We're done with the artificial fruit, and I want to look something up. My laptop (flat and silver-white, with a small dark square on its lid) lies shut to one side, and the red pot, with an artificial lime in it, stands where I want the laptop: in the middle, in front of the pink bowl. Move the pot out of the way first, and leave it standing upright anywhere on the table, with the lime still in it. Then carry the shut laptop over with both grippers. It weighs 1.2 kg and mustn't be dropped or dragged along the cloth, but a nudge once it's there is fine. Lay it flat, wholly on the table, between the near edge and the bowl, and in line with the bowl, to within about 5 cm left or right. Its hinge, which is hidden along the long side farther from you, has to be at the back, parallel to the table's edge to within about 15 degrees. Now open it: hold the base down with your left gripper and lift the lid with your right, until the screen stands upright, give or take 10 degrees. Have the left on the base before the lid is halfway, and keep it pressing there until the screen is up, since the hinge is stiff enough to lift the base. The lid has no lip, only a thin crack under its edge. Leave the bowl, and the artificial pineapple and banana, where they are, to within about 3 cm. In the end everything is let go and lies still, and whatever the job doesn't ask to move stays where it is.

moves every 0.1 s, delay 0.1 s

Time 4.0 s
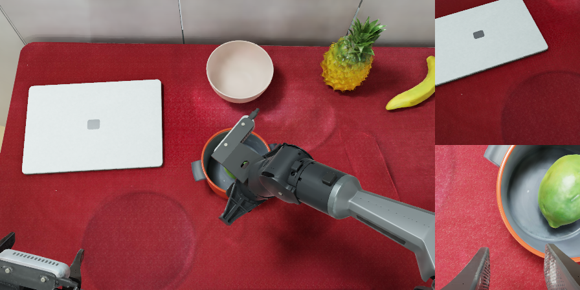C569 R507710309475595519561500579035 L434679277512559580597508479100

R489505501500497501500
R490505500501497501500
R490504501501497501500
R492502501
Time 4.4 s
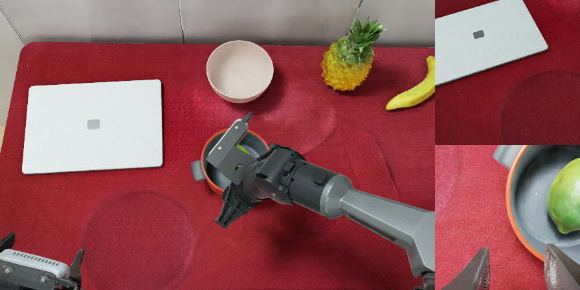C569 R506712309475595518559501580035 L434679277512559580597508479100

R495501502
R496500502
R496499503
R496499503
R496500502
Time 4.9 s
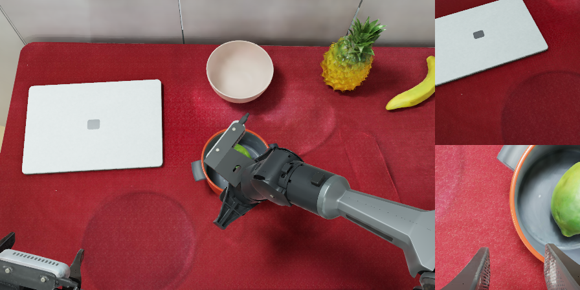C569 R505712308474595517558501581035 L434679277512559580597508479100

R497499502
R498499502
hold
hold
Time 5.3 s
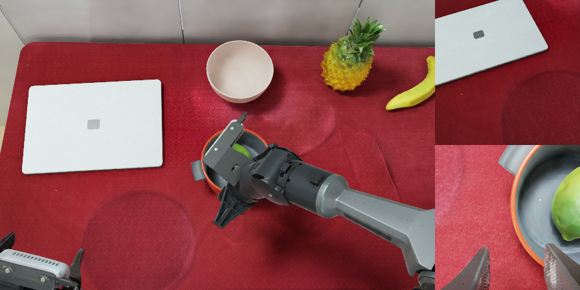C569 R504712309474595518558501582035 L434679277512559580597508479100

hold
hold
R501495500500501500465
R503490500500501500465
R510483499500503499480
